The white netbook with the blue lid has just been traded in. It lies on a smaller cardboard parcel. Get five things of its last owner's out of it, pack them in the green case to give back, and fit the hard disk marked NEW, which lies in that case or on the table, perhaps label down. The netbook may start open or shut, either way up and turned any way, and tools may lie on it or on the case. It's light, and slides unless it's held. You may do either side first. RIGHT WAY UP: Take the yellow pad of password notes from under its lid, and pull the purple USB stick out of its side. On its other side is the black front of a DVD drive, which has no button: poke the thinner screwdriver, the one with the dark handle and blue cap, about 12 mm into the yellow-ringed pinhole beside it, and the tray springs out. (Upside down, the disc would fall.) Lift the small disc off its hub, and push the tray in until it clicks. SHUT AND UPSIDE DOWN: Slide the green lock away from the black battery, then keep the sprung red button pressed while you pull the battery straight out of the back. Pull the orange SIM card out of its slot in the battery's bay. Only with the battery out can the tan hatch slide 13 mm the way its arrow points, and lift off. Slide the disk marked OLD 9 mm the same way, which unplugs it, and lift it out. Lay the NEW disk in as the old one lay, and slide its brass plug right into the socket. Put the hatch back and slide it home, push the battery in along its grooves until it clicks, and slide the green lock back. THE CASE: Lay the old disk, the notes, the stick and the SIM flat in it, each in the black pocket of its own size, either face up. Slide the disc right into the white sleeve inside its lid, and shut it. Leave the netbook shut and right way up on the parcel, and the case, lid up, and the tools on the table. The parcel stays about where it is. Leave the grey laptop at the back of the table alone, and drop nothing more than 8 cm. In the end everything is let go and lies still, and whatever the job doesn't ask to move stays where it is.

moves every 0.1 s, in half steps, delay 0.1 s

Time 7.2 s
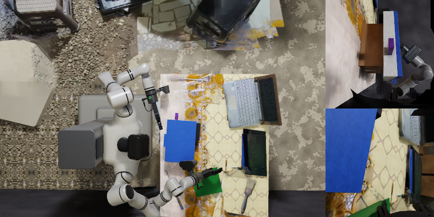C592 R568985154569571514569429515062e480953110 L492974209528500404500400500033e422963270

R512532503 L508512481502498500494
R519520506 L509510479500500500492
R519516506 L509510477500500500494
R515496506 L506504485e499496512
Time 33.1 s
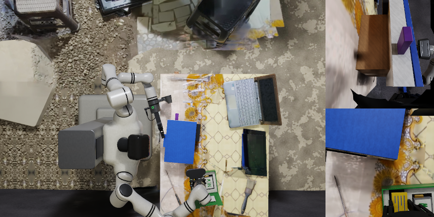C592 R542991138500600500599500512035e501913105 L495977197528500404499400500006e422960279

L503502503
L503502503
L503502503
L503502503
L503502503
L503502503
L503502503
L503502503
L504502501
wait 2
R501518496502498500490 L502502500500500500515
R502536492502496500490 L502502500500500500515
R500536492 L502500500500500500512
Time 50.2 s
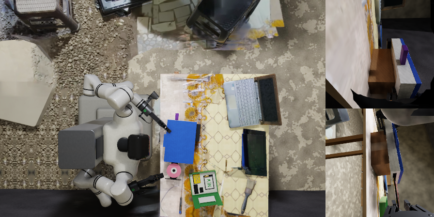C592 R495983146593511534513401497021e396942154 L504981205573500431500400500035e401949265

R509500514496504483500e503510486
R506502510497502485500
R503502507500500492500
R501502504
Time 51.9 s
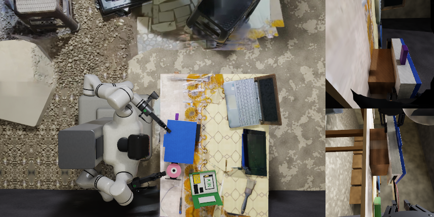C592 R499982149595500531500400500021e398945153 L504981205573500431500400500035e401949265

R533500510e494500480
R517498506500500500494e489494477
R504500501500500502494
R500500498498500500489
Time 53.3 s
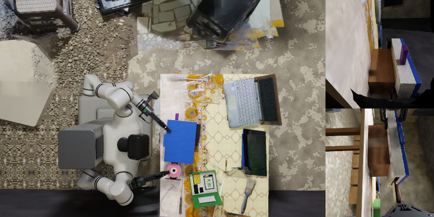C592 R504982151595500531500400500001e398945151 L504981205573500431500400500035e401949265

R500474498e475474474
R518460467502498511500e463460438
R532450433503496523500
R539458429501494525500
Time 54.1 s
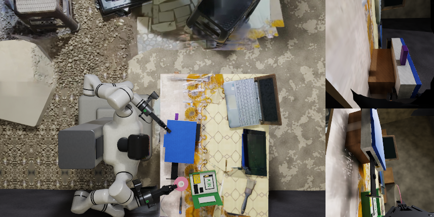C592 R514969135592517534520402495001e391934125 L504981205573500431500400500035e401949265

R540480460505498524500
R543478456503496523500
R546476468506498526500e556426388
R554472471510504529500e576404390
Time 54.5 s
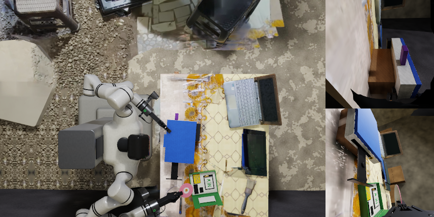C592 R522965126588531536537408489001e398922103 L504981205573500431500400500035e401949265

R538480484500500516500
R539484492506504520500
R548478495514512528500
R558472499514512528500
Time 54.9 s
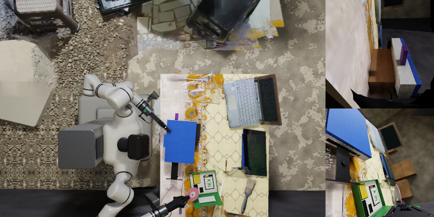C592 R529962122584541535549415481001e409908088 L504981205573500431500400500035e401949265

R556476505514512528500
R556476507514514528500
R558472507512514527500
R558472507512514527500
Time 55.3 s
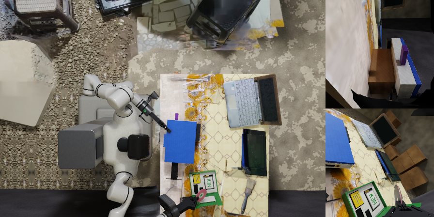C592 R541957122578554532563431464001e432884082 L504981205573500431500400500035e401949265

R559466509513514525500
R562460516515514524500
R569452520517514524500
R574448517518518529500e568490516
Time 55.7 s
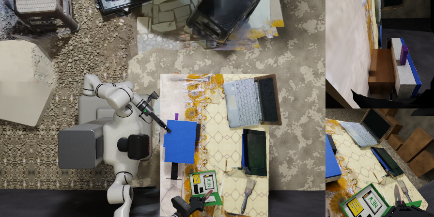C592 R549955122570565530569450448001e449869088 L504981205573500431500400500035e401949265

R575448511517520533500e575502511
R564456506513522534500e573508511
R547466509510520529500
R523484509508518527500
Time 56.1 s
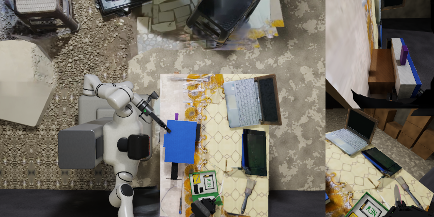C592 R561948122560575529567473431001e461869090 L504981205573500431500400500035e401949265

R508494502508520528500
R501494496506522526500
R495496495504524526500
R488500489502524525500
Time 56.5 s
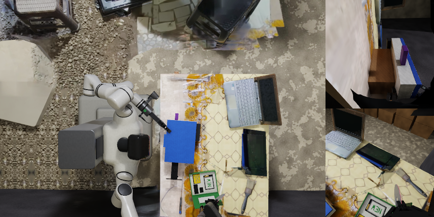C592 R563946121549584525558490419001e471870092 L504981205573500431500400500035e401949265

R484502488502524525500
R479504483502526527500e536514512
R477504484502526527500e536516512
R477508484501524525500
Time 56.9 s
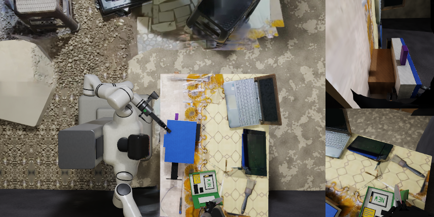C592 R560946117535592518539503408001e478871096 L504981205573500431500400500035e401949265

R479508485499520520500
R485504493501514515500
R491502496500508508500
R493502496500508508500
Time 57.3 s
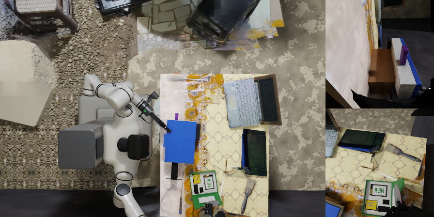C592 R556947114525596515526508404001e483873099 L504981205573500431500400500035e401949265

R491500494500510510500e521514507
R490502491499512512500e523516509
R488506491501512513500
R490506491500510510500
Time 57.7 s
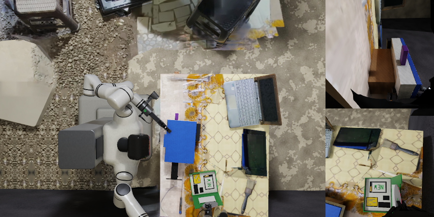C592 R554947112519597513517510402001e487875100 L504981205573500431500400500035e401949265

R496500501501504504500
hold
hold
hold
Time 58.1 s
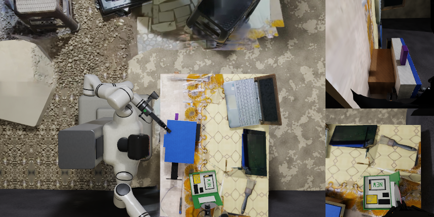C592 R553948112516598513514511402001e488876101 L504981205573500431500400500035e401949265

hold
R503506497
R504512491
R503516486
R501518486
R502526492504502501500
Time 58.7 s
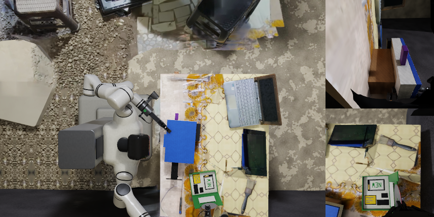C592 R554950110516598513514511402001e489877101 L504981205573500431500400500035e401949265

R500536498508500502500
R500540502508500502500
R498542502508502502500
R499538504
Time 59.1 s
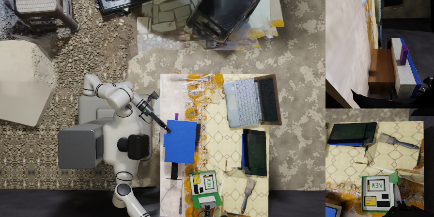C592 R554956110515597517514515402001e489880099 L504981205573500431500400500035e401949265

R497536503
R499522504
R498510500e501512494
R500504498502500500510
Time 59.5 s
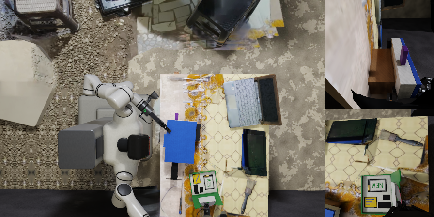C592 R554961111515597519514517402001e489882097 L504981205573500431500400500035e401949265

R497506497502500502510
R498504498500500502508
hold
hold
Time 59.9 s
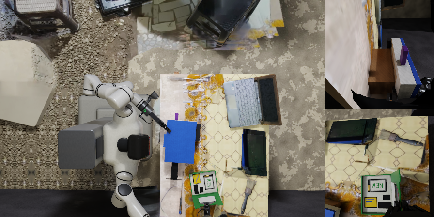C592 R554962111515597520514518403010e489883097 L504981205573500431500400500035e401949265

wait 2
R482488508504500501500
R465474517508500502500
R450476523513502505490
R438488527517502508490
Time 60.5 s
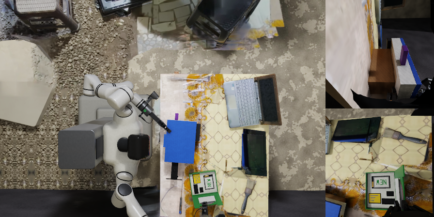C592 R549959114513596523514521403007e486881095 L504981205573500431500400500035e401949265

R437496527519502508500
R439500525517502506500
R438506527517502506500
R440508527517502506500
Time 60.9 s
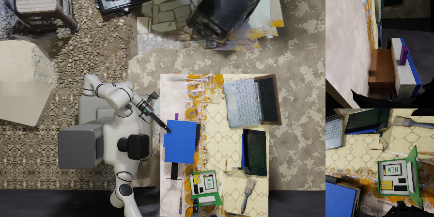C592 R536959120508593535513534407000e477879090 L504981205573500431500400500035e401949265

R445522524513502505500
R447532525509502504500
R450536521507502504500
R454540520508502502500
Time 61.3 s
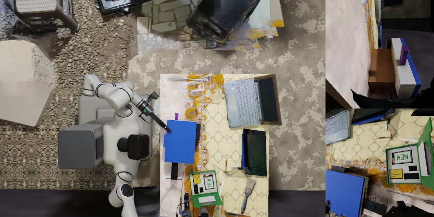C592 R525963126505590543512543410000e470878087 L504981205573500431500400500035e401949265

R457548519506502501500e473510484
R459550517503502503500e479514485
R457552517503502503500
R456554521505502503500
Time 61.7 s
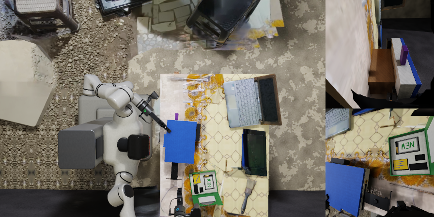C592 R516973131504588547512546412000e465879084 L504981205573500431500400500035e401949265

R457552519
R461548526503502503500
R465544537
R482526535
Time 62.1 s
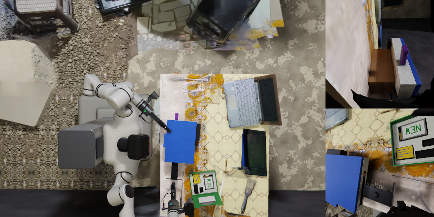C592 R508983136502587549510548413000e463881083 L504981205573500431500400500035e401949265

R496508528
R507500541
R506500557
R508498565
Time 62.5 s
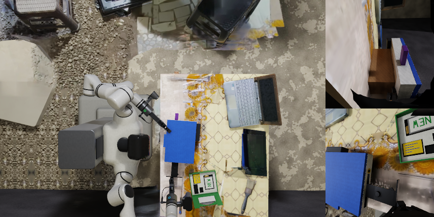C592 R507985144502587549508548413000e466882083 L504981205573500431500400500035e401949265

R508498565
R507498567e533514508
R506498563e535516510
R505498542
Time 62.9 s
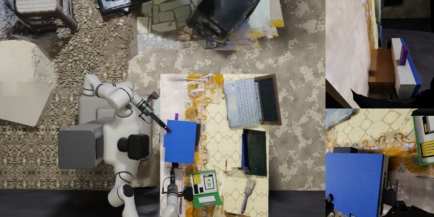C592 R508985154502587549508548413000e471884085 L504981205573500431500400500035e401949265

R502498525
R502498519
R501498521
R501498523
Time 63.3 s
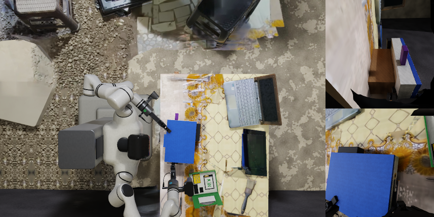C592 R508985161502587549509548413000e476885086 L504981205573500431500400500035e401949265

R501500515
R501500506
R498496491
R498492481
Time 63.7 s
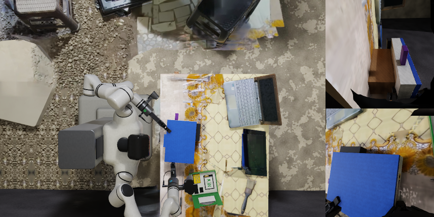C592 R508985163502587549510549413000e477885087 L504981205573500431500400500035e401949265

R499492477
R500494482
R500494484
R500494484
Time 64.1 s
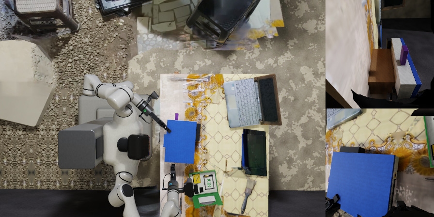C592 R508983160502587549511549413000e474884086 L504981205573500431500400500035e401949265

R500496484
R499496485
R500498490
R499498496
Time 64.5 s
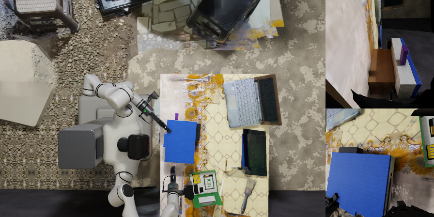C592 R508982157502587549510549413000e472883085 L504981205573500431500400500035e401949265

hold
hold
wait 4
R497490479 L500490500
R491480459 L500480500
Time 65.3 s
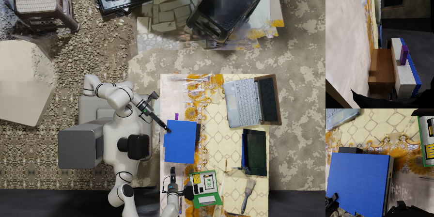C592 R508982156502587549510549413000e471883085 L504981205573500432500400500035e401949266

R491478459495504503500 L500454500500504500490
R490480473493504505500 L500430498498508498490
R495482487493502503514 L504422501498518498490
R494484490493502503506 L509428506500526498490
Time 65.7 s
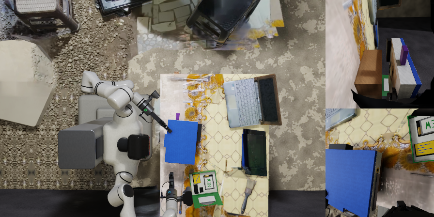C592 R506978150501588547508547412001e466879085 L505971206571501429501400500035e400946271

R495488495493500503500 L507438504501526496490
R495486497491500502500 L506436501500528498490
R495486495491500502500 L509430504500528498490
R495488495494498501505 L508434502501526496490
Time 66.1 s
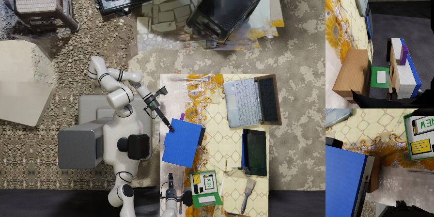C592 R504975149500591542505542410003e465876086 L508959209558501419501400500035e411944289

R495488493494500501507 L506438501500526498490
R493486494491500502506 L507432504500530498490
R495488495491500502500 L505438503500526498490
R495486495491500502505 L500468500520514457490
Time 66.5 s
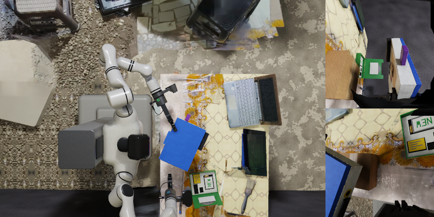C592 R503973147499592538504538408008e465874087 L510947210545500411500400500035e424940303

R494484492491500502505 L498490498535504418490
R494480492489500502507 L498496498538502406490e487554456
R492480492489500504500 L498494498538502404490
R491480494489500504506 L499494496536500404490
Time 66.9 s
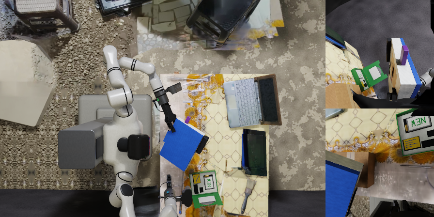C592 R501970146497594533501533406014e465872089 L510944210539502408454414479035e427944301

R494480492489500504500 L500494498536500406490
R495480493489500502506 L500494498536500406490
R495482493491500502505 L501494496538500404490
R494482492491500504507 L501494496538500406490
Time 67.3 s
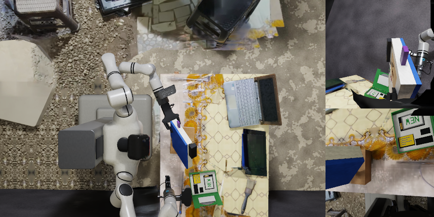C592 R499966145494596526499526403020e466870090 L510944210539501408411475462035e426952293

R494480492489502504500 L500492498536500406490
R493480496489500502506 L498490498536502404490e512538449
R493480494489500502500 L500492498536502406490
R497488497493500503500 L501492496536500406490
